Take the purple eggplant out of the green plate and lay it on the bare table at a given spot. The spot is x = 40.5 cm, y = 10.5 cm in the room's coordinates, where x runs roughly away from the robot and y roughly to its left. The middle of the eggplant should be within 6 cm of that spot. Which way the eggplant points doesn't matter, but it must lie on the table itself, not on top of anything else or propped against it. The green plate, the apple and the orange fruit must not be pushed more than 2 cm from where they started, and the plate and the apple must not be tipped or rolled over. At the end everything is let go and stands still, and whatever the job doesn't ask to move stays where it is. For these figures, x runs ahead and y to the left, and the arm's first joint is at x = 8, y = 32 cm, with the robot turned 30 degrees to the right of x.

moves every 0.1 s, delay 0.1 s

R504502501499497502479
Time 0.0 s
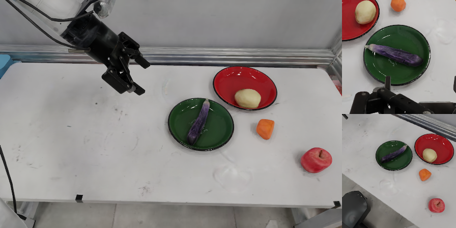C551 R488595354565576500493506400087e357555345

R507505503498494503479
R514509504496489506487
R518512505495486509500
R515508503497491507500
R516508503497490507500
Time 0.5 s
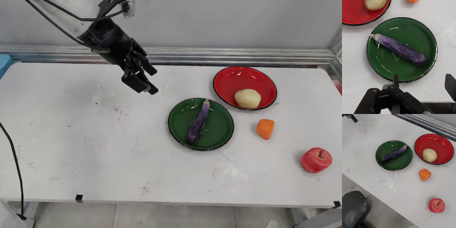C551 R494599356558582505510499400067e365547347

R512508505497490505500
R518511504496489508500
R513508504496490506500
R520512505496487508500
R525518509493480511500
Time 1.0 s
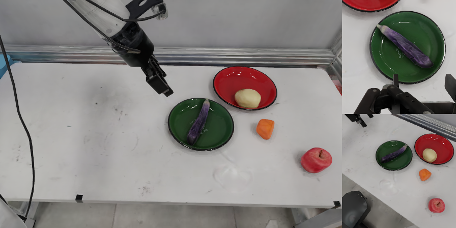C551 R501603359547588509530494405067e381535349

R532523509492478514500
R533526508492478514500
R532527507492479514500
R532529507492479514500
R533533508492479513500
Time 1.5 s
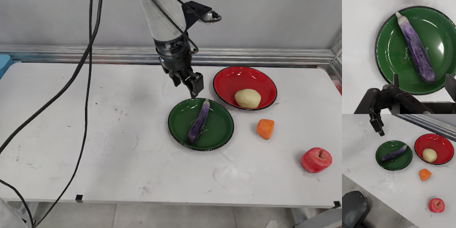C551 R516614364522597509568492427067e416523350

R532536508492480513500
R526537506493483511500
R522538503494486509500
R512529501496492506500
R505521499498496503500
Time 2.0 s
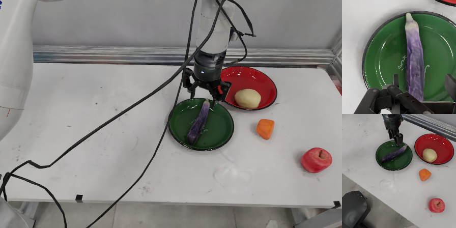C551 R529631367502600501588499453067e450529351

R501509500
R500503500
hold
hold
R499508499
R498517499
